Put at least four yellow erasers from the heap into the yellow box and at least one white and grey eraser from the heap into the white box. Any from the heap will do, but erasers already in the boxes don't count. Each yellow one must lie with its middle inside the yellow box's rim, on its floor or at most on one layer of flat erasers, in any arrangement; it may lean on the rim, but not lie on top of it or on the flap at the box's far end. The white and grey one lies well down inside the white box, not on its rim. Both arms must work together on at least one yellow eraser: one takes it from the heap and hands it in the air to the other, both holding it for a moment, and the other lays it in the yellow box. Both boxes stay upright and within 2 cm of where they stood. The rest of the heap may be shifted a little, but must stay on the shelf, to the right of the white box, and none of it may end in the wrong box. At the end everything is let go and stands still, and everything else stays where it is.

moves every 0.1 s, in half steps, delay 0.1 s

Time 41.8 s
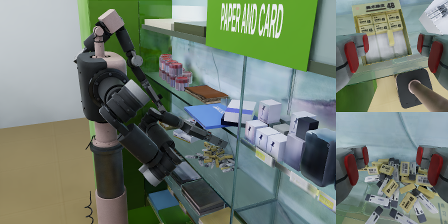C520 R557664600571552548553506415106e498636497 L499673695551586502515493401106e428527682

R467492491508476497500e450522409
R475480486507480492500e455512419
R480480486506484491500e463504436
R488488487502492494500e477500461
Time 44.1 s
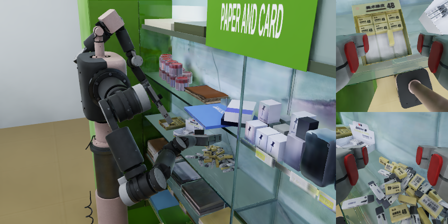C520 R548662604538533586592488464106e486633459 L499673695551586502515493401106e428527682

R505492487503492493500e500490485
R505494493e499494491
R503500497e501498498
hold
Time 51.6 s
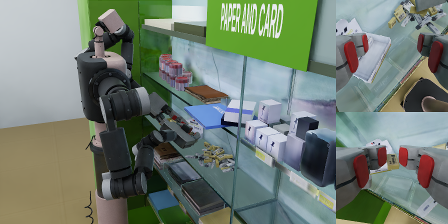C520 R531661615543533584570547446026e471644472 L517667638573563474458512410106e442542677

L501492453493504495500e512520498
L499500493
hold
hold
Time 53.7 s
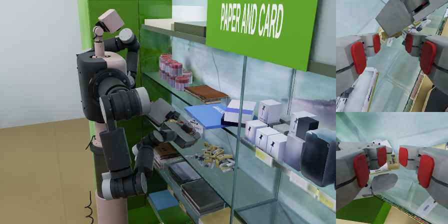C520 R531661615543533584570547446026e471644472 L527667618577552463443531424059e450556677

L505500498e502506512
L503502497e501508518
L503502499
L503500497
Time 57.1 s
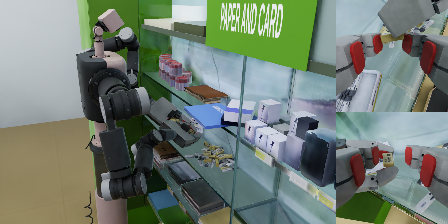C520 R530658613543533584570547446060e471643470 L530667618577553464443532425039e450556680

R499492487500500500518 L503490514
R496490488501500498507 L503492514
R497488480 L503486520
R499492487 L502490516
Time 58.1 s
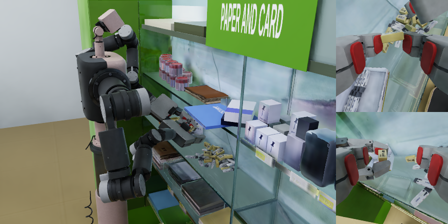C520 R529655608543532584570547446106e470641465 L530663623577553463442532425039e448552683

L467512545500484517500e477454467
L457512569500476522500e465440454
L452506593501468520500e454436443
L454500611503462519500e450442441
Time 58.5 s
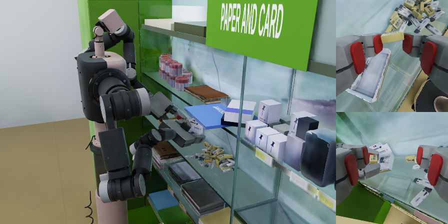C520 R529655608543532584570547446106e470641465 L522666636573563474452522415039e442542676

L459494613503462514500e449452445
L470486596502468505500e460468454
L480490561503480503500e474482473
L494494521502494501500e489492489
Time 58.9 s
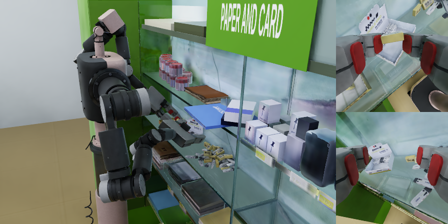C520 R529655608543532584570547446106e470641465 L513665657571570494473520406040e433533666

hold
hold
hold
hold
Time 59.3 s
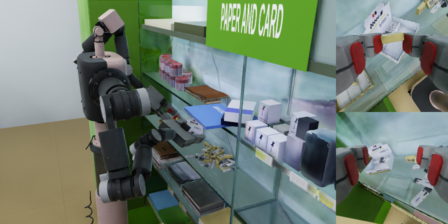C520 R529655608543532584570547446106e470641465 L513665659571570495474520406040e432532665

L495508535496486505500e500498504
L479522617486454514500e497492514
L458528686475422518500e494488519
L447520696469406513500e494486521
L451506655465414506500e493488519
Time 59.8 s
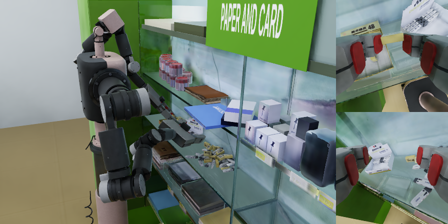C520 R529655608543532584570547446106e470641465 L506669687562578514515506401040e431530667

L469498589476446501500e493490512
L490496535492482499500e498496506
L500500506
hold
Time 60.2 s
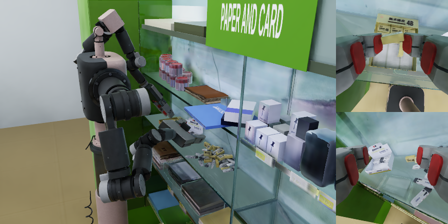C520 R529655608543532584570547446106e470641465 L501669703555581522547492412040e430528669

hold
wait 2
R507506499498502499500e501502503
R525516491493506495500e504502506
R547528480490512487500e506502507
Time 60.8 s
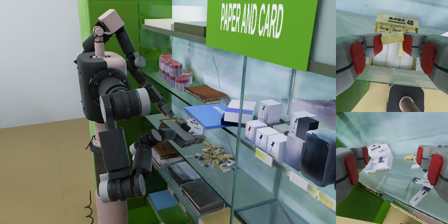C520 R531656607544533583570545445106e470641465 L501670703555581522546492412040e430528670

R562534473486516481500e505502509
R574532467482518475500e507504514
R576520466485520473500e509504514
R571510468487518469500e510504513
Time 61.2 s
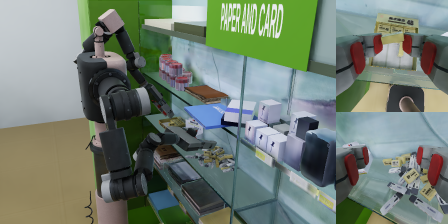C520 R545663601560534573568527432106e472642468 L501670703555581522546492412040e430528670

R561500472487514469500e508504512
R549488479490512470500e508504512
R536484484493510474500e506502511
R523486492496506479500e505502509
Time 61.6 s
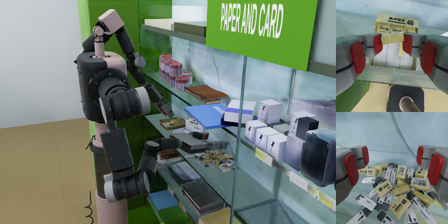C520 R558662595574524563564506423106e474643470 L501670703555581522546492412040e430528670

R510488497496502488500e505500504
R503496499e502500501
hold
hold
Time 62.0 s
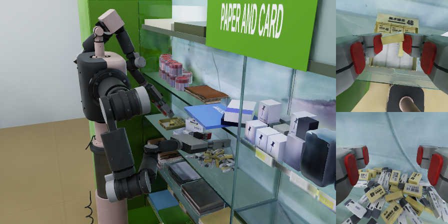C520 R560660594577519561562499422106e474643471 L501670703555581522546492412040e430529670

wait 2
R506510502497500501460 L500504500496494499500
R509520504494500504460 L500508500492490499500
R509520506492500503471 L498512499489490500500
R509520506492500503477 L497512501490490498500e504502549
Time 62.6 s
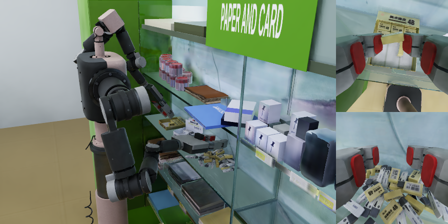C520 R561663595576522560562498422047e475643472 L501671703554581521550489414040e430529672

R510520506492500503509 L497512501490492498500e502502555
R511520504492500503500 L499512497489490500500
R509520504492500503500 L500512500490490498500
R507522505494500504500 L499510502490492498500e501506546
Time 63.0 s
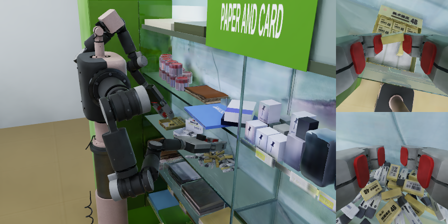C520 R563667596576528559563495422038e477644475 L501673703554582519556482419040e431530680

R505522504 L497512497494494500500
R504522501498500499500 L500510500496496499500
R503520499 L499512497496498500500
R501516498 L498512499496496500500
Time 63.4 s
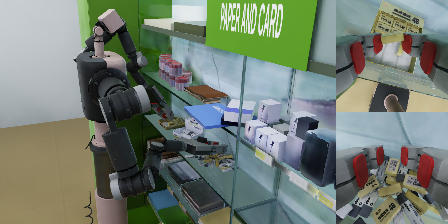C520 R564672596576530558563493422041e477644476 L500676703554583517559478422040e432531686

R501510498 L500510500
R501508498 L500510500
R498508499 L500510500
R500506500 L499510497
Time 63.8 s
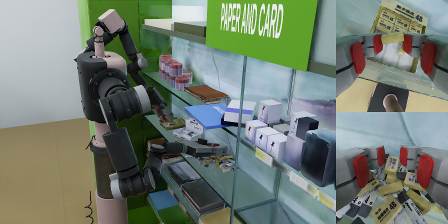C520 R565674596576530558563493422038e477644476 L500678703553583517560477423040e434533689

R500504500499500502488 L499506497500500500515
R501502498500500500488 L500502500500500500515
R500502500500500500505 L500500500500500500505
hold
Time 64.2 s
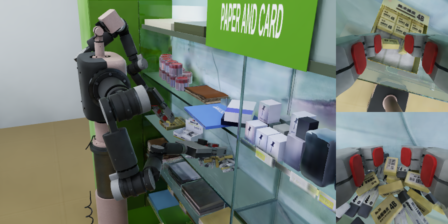C520 R565674596576530558563493422028e477644476 L501678704554583517560477424049e434534690

L498498499
hold
R500490500 L500490500
R500478500 L500482500502502501500
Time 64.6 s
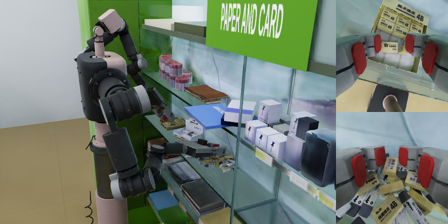C520 R564674596575530558563493422026e477644476 L501678703554583517560477424053e434534689

R498474499503500497500 L502480501504506500509
R496474499504500495500 L502478501506510500510
R495478496505500493500 L500478500508514501519
R493478497507500492500 L501478503511514500520
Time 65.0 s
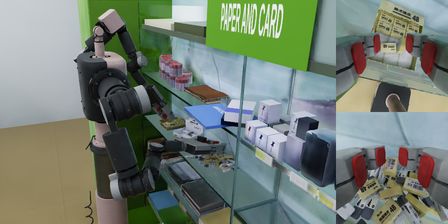C520 R564669596576527559563493422026e477644475 L500674703554583516556479420065e431530685

R493478495506500490500 L500478500513516499534
R493478495506500490500 L502478501515518500529
R494490498504500495500 L501488498506510500509
Le496498509
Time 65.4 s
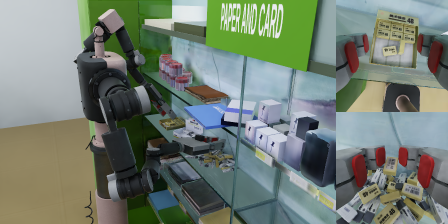C520 R563664595578519560562493422026e476643473 L500670703556581517546487412106e429527682

hold
hold
hold
hold
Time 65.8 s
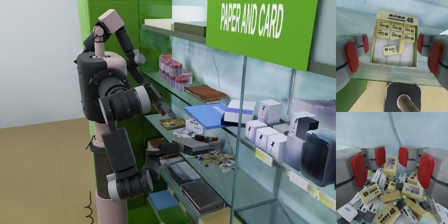C520 R562664595578518560562493422026e476643473 L500670703556581517545488412106e428527682

R499502502502498505500e503498497
R492506510512494520500e510492485
R482504519525490536500e517486473
R467494528535486546500e521480463
R452474533541482553500e523474458
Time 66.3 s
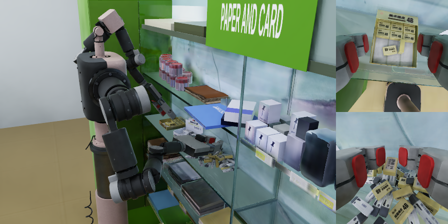C520 R558666598569525568566517427026e478641469 L500670703556581517545488412106e428527682

R439454534541480555500e523472458
R436440530536482549500e521472463
R440438526530484538500e516476470
R462458513517490522500e507486481
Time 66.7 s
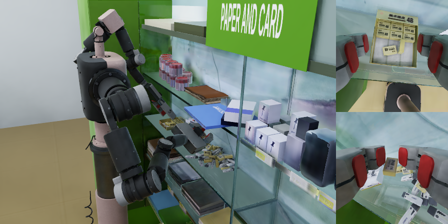C520 R545655606548526584559561447026e483636461 L500670703556581517545487412106e428527682

R488484502506496507500e503494493
hold
hold
hold
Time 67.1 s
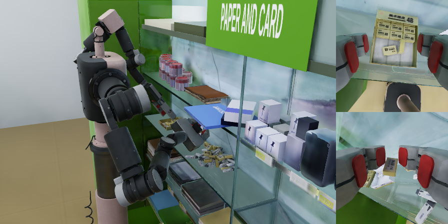C520 R542651607544524587557567453026e483634459 L500670703556581517545487412106e428527682

hold
R494510504503500510500e501502503
R480534518508498529500e496508511
R461558532517498554500e486518520
R444566544527500578500e476526527
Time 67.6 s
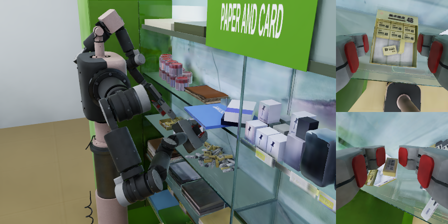C520 R540654608541526588550574455026e483635460 L500670703556581517545487412106e428527682

R438560548536502594500e467530534
R441542550543506608500e461532538
R459518544550510613500e460530542
R483494532556516613500e454528544
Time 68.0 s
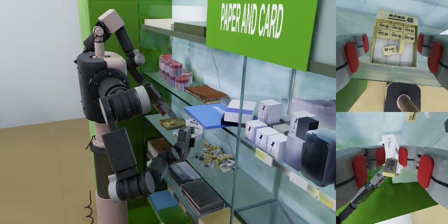C520 R527667620522521595474595485026e476641468 L500670703556581517545487412106e428527682

R509484516556520607500e450524545
R530486499551520594500e456518540
R545488486546520579500e463514535
R542494482535518557500e471508525
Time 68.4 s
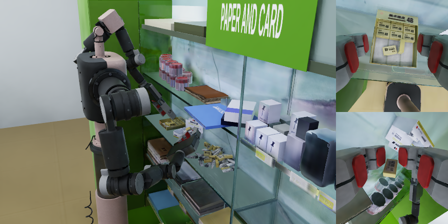C520 R530663622528499596416548525026e467646476 L500670703556581517545487412106e428527682

R527502485519512533500e483504515
R509502493508504512500e494502504
hold
hold
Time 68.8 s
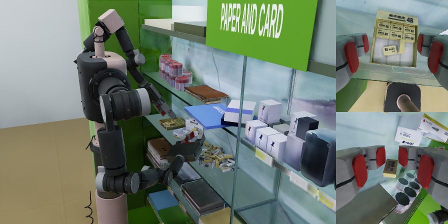C520 R535663619536493593410525536026e463647479 L500670703556581517545487412106e428527682

hold
hold
L501500498503504499500e503502499
L506498490507512499500e503502497
L512494475512524496500e504504495
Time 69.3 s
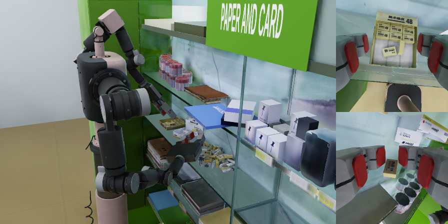C520 R535664619536493593410524536026e463647479 L501669702557581517543488411106e428527682

L524488456514534493500e507506492
L533484427513540490500e508506490
L536478405510544487500e509508488
L532476383503544486500e509508488
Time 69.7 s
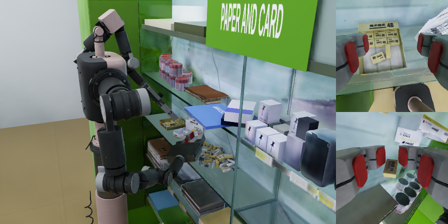C520 R535664619536493593410524536026e463647479 L507666691565575509518496402106e429528681

L525476379499540487500e506506490
L515478392496534488500e507506492
L504486431497520492500e504504495
L501494470499508497500e501500498
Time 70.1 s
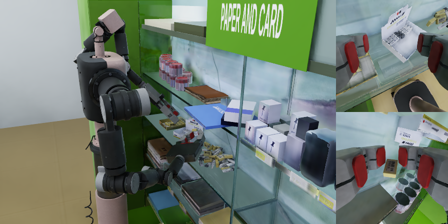C520 R535664619536493593410524536026e463647479 L511661671572569492493496400106e431530679

L500498489
L500498494
L500498494
L500498494
L500498494
L501498496
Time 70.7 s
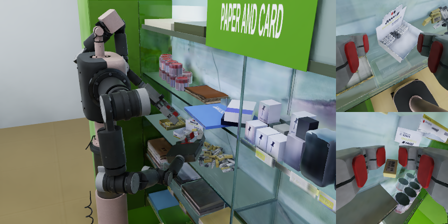C520 R535664619536493593410524536026e463647479 L511661667572569489490496401106e431530679

hold
hold
L512498481494502498500e507506499
L543490435484506491500e525522497
L568480383472510484500e542540497
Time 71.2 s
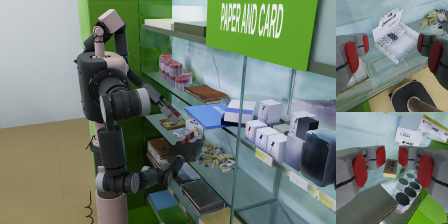C520 R535664619536493593410524536026e463647479 L514660663573566486488492401106e433532679

L574470342459512484500e552556499
L559466332454514486500e550558498
L541462355460514488500e542554497
L519474404473510493500e525536497
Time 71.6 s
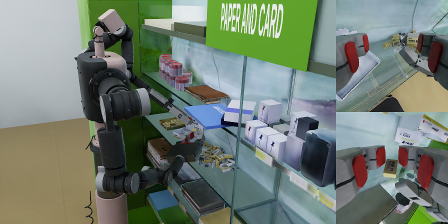C520 R535664619536493593410524536026e463647479 L528652631578549461477465409106e442541678

L505492465490502498500e510516497
L500502496
hold
hold
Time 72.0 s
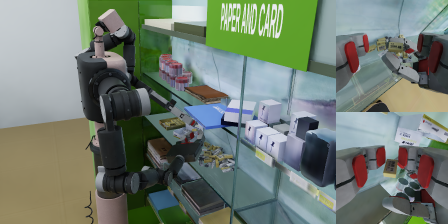C520 R535664619536493593410524536026e463647479 L530650623578544456474458413106e445545678

hold
L504504491500510500460
L507506483501518498460
L511508489501512498491
L511512489502508501500
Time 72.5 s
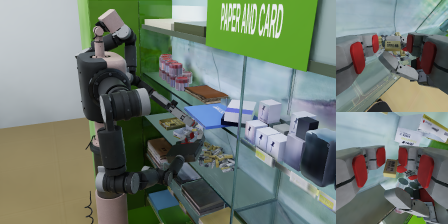C520 R535664619536493593410524536026e463647479 L531651620574544449466459415059e446547682

L513512488502504501507e506516524
L513510488e507520520
L512510487
L511512489
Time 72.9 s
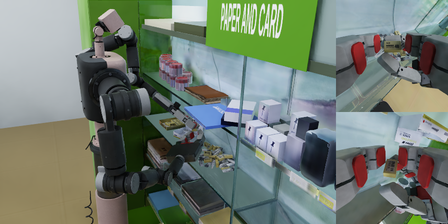C520 R535664619536493593410524536026e463647479 L533653618573544448464459416058e447550685

L507508494
L501502498500502500482
L501500498498502499480
hold
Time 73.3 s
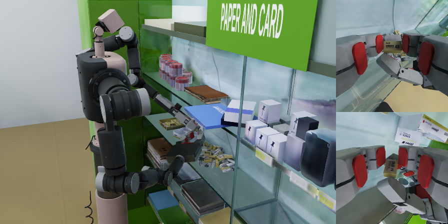C520 R535664619536493593410524536026e463647479 L535655616573544447464460416044e448551684

hold
L502500501500500500505
hold
hold
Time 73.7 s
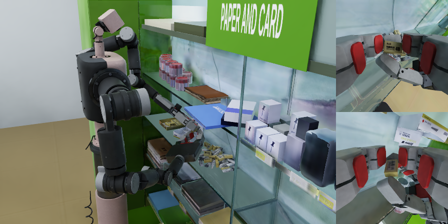C520 R535663619536493593410524536026e463647479 L535655616572544447464459416040e448552685

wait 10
R500500500500500500536 L498500499
R500500500500500500536 L497500501
R500500500500500500510 L499498502
hold
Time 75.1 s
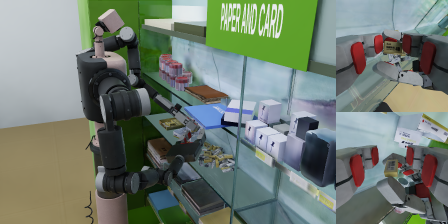C520 R535663619536493593410524536061e463647479 L535655616572544447464459416040e448552686

R493492491 L496492511
R487486484 L492486520
R491492490 L497490514
R492492488500500500540 L495490513
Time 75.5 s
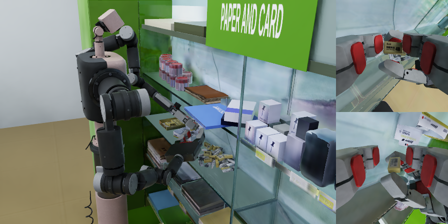C520 R533662617536493593410524536060e461646477 L534654618572544447464459417040e447551687

R490486483500500500540 L493486519
R491494490498500499518 L497490514
R491492490500500500507 L495490513
R487486484 L493486519
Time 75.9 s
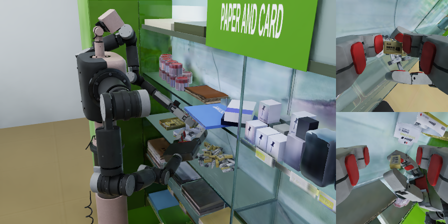C520 R531660615536493593410524536105e459646474 L533652621572544447464459417040e445549689

R492494488 L497490514
L499496504
hold
hold
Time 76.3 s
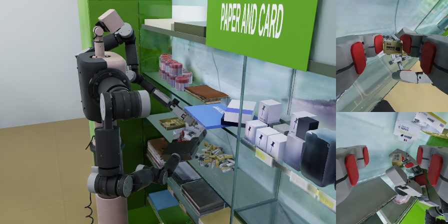C520 R530658613536492593410524536106e458645472 L532650623572544447464459417040e444547691

hold
L496506526502494501500e498496499
L486524595507480503500e493492506
L468540672516464504500e489490517
L448544716524458505500e488490523
L435538711527462507500e487490521
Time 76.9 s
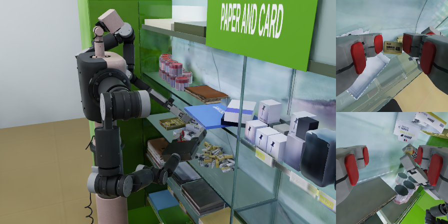C520 R530658613536493593410524536106e458645472 L527656650580549465481466408040e443546693

L451520644520474504500e492496514
L478506554508490501500e500500506
L495502507
hold
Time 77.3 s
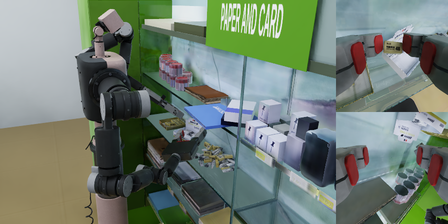C520 R530658613536493593410524536106e458645472 L519660675583554485497477403040e441544696

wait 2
L497512551506492500500e503508510
L486534643521476502500e507524525
L476540656524474505500e507526525
L484522573511488504500e504512510
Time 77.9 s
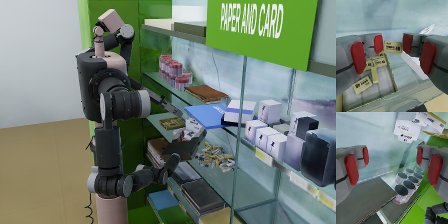C520 R530658613536493593410524536106e458645472 L517664693583556498507486401040e442547699

L497504514
hold
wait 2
R502496501498498495500e505500498
R501490503493498480500e513498494
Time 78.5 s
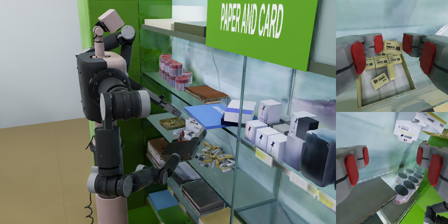C520 R530658613535493593410525536106e458645472 L516665699582557503511490401040e442548700

R503480503486496460500e523498492
R503472503482492443500e534496490
R504470501478490425500e544494487
R501472503473490412500e552490484
